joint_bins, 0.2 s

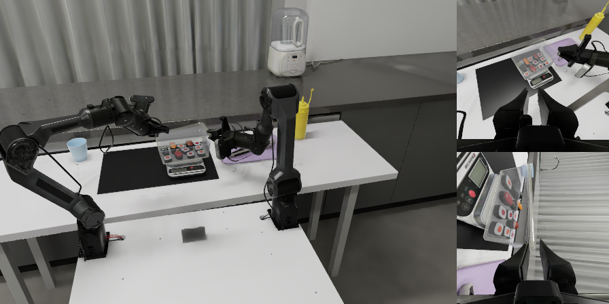R joints 8 95 -24 -38 -65 -76, 350 -120 144, 74 65 -13, 8 11 99, 17. L joints -60 58 -52 32 49 -47, 210 93 244, 65 -34 -68, -46 -89 -1, 16. Camera -830 65 785, 84 -18 -52, -21 -98 0

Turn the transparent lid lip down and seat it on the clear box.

127 128 131 129 127 127 44 144 139 122 112 117 151 3
